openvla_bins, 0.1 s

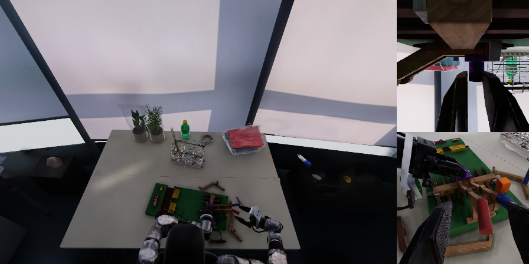R 199 401 936, -84 -21 51, 52 -61 60, 50. L 55 396 1005, 14 -29 95, -98 -15 11, 14. Camera 1073, 3 -69 -73

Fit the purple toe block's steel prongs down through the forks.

130 127 128 127 130 129 160 128 128 128 128 128 128 0
